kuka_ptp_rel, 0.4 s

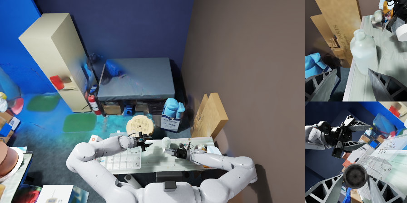R joints -27 -29 -25 -98 110 -9 49, 334 -36 158, 22 97 -2, 57 -15 -81, 30. L joints 154 40 -115 -108 -64 -21 -10, 414 69 166, 32 -79 -52, -94 -20 -27, 42. Camera -84 77 1257, 63 -2 -78, -4 -100 0

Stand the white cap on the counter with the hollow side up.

R: PTP_REL {A1 1.71, A2 1.48, A3 -1.41, A4 -2.18, A5 -4.91, A6 0.20, A7 -5.54}
R: GRIP(15.0)
L: PTP_REL {A1 0.08, A2 2.48, A3 -0.42, A4 0.42, A5 -4.78, A6 5.71, A7 0.13}
L: GRIP(36.8)
